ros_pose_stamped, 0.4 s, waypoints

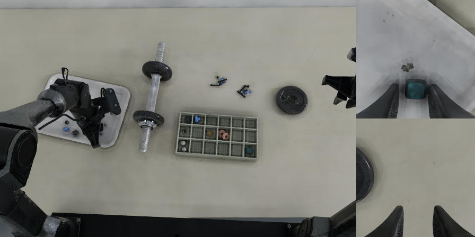R 347 -423 106, 3 -1 -100, -33 -94 0, 26. L 287 257 17, -3 1 -100, -94 -35 3, 26. Camera 0 2 855, 36 2 -93, 3 -100 -1
right_pose: {position: {x: 0.3474, y: -0.4226, z: 0.1064}, orientation: {x: 0.986, y: -0.168, z: 0.014, w: 0.003}}
right_gripper: {position: 0.0260}
left_pose: {position: {x: 0.2869, y: 0.2571, z: 0.0173}, orientation: {x: 0.821, y: -0.570, z: -0.014, w: 0.006}}
left_gripper: {position: 0.0262}

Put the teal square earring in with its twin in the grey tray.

right_pose: {position: {x: 0.3475, y: -0.4224, z: 0.1063}, orientation: {x: 0.986, y: -0.168, z: 0.013, w: 0.004}}
right_gripper: {position: 0.0252}
left_pose: {position: {x: 0.2880, y: 0.2550, z: 0.0141}, orientation: {x: 0.823, y: -0.568, z: -0.013, w: 0.003}}
left_gripper: {position: 0.0206}
